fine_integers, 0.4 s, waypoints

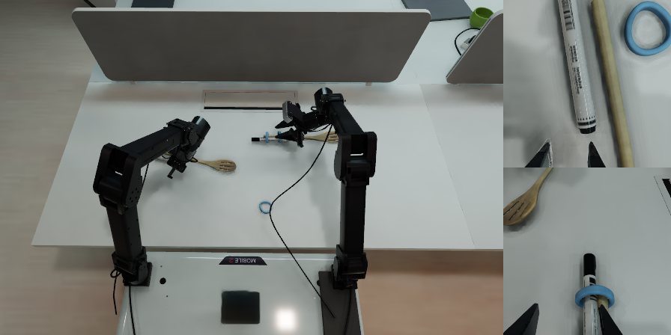R 473 -122 86, 0 86 -51, 100 -1 -2, 37. L 368 223 44, 18 37 -91, 91 -40 2, 24. Camera -154 -35 966, 48 1 -88, 1 -100 0
47251,-12189,8604,-16105,-15644,-8912,3705,36813,22311,4433,-24054,-15730,-5336,2372

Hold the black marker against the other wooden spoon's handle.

45886,-4631,8849,-16688,-15319,-9292,4166,32743,16023,6432,-26526,-12123,-8086,2842
